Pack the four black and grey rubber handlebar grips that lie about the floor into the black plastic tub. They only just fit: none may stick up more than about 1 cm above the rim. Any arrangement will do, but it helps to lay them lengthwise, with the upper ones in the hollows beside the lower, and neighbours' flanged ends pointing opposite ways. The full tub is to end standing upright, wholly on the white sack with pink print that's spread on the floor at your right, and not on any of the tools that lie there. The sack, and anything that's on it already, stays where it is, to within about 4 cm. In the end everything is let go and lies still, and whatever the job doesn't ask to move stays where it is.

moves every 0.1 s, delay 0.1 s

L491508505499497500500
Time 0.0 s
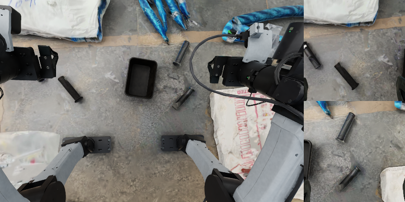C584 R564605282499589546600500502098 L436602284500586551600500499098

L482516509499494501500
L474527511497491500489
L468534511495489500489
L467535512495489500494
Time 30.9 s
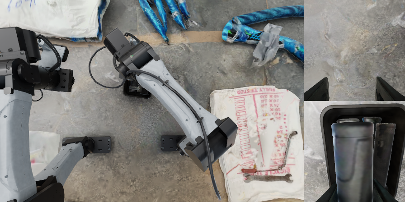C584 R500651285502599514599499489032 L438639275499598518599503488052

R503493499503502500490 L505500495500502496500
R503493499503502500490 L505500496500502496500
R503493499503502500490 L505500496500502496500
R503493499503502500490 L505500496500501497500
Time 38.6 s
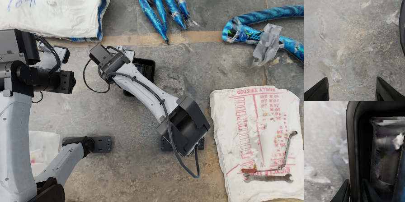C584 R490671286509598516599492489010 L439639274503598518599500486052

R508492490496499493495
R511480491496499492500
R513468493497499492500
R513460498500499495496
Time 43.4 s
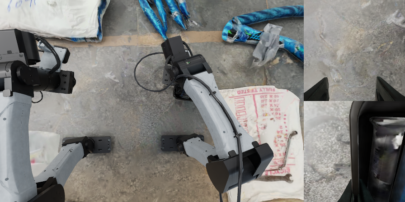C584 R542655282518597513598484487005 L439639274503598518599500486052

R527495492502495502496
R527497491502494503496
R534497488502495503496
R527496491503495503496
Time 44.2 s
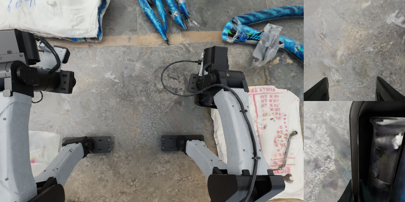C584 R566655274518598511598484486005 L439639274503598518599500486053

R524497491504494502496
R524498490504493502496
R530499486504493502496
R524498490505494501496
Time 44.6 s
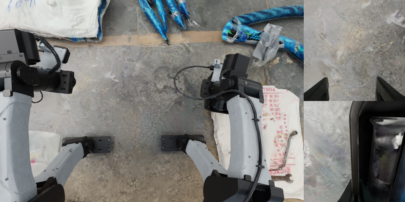C584 R577655268517598510598485485005 L439639274503598518599500486053

R522498491505493501496
R523499491506492501496
R530499487506493501496
R524499491506494500496
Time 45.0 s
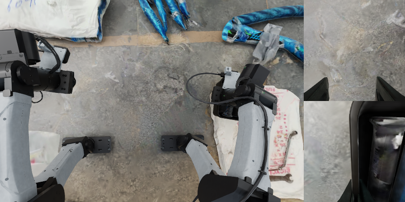C584 R587655262516598509598485485005 L439639274503598518599500486053

R522498492506492500496
R524498492507492500496
R530499487507493500496
R525499491506494499496
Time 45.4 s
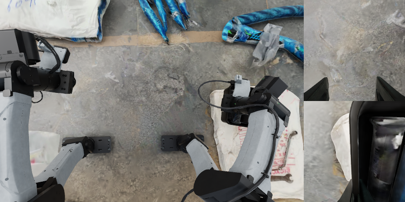C584 R596656255515598509598486485005 L439639274503598518599500486053

R524502493506492499496
R527505493506492499496
R533506490507493499496
R528504494507494498496
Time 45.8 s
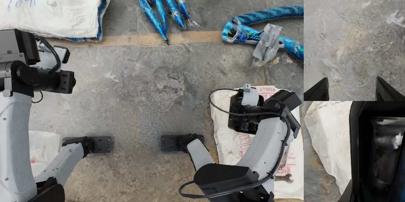C584 R605657247514599508598488485005 L439639274503598518599500486053

R524509499507492498496
R521513504507492497496
R520517504508493498496
R515514505507495497496
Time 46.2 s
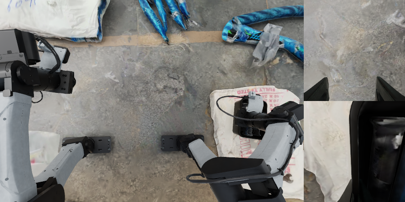C584 R612662242513599508598488487005 L439639274503598518599500486053

R509513508507495497496
R506512512507496497496
R505513512507496497496
R504512512507497498496
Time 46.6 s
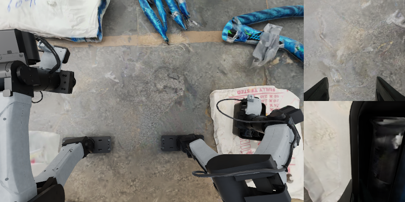C584 R614667240513599508599488488005 L439639274503598518599500486053

R503507512507497498496
R504505512508498498496
R504506512508498498496
R502508512507498498496
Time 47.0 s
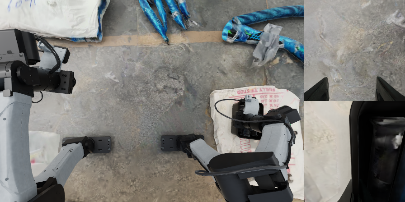C584 R614669240513599508599488489005 L439639274503598518599500486053

R501510512507497498496
R502507511507497498496
R502507510507498498496
R502506510506498498496
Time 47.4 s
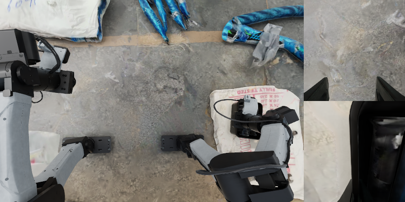C584 R614671240513599509599488489005 L439639274503598518599500486053

R502506511506498498496
R502506511506498498496
R502506511506498498496
R502506511506498498496
R502506511506498499496
R502506511506498498496
R498503505503499501524
R494501499500500503524
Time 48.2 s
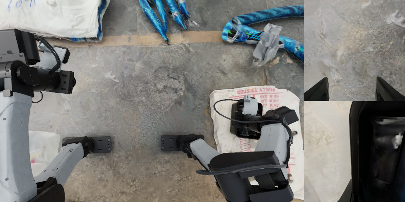C584 R614671240514599509599487489007 L439639274503598518599500486053

R492492499500500504518
R490484500501499505500
R490468503503499504500
R490456505504499503500
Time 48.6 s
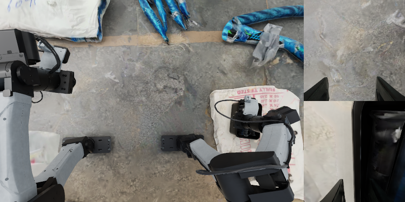C584 R614669239512599506599489489027 L439639274503598518599500486053

R490446506506499503500
R490443506506499503500
R489449506506499504500
R487454507507498504500
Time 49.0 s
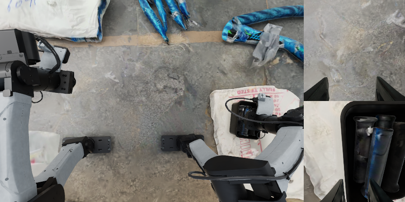C584 R616652240516598508598485488027 L439639274503598518599500486053

R488463507507498503540
R492468509507498502540
R492480508507498502540
R492489508506498502524
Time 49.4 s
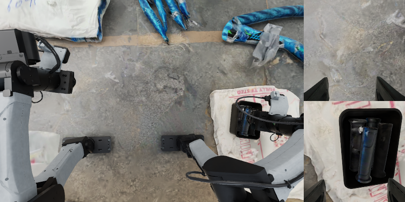C584 R617641241517598509598484488070 L439639274503598518599500486053

R490497507506498503515
R491497507506498503500
R493497508506498502500
R493497508506498502500
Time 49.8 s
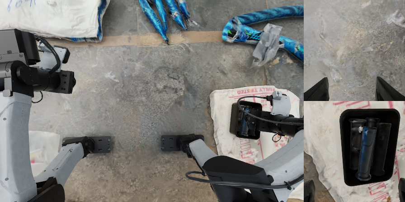C584 R616640241516598510598485488089 L439639274503598518599500486053

R494497507505498502500
R495497506504499501500
R497499503
R499499502
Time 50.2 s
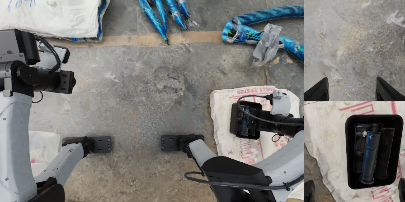C584 R615639242514598514599487489089 L439639274503598518599500486053

hold
hold
hold
hold
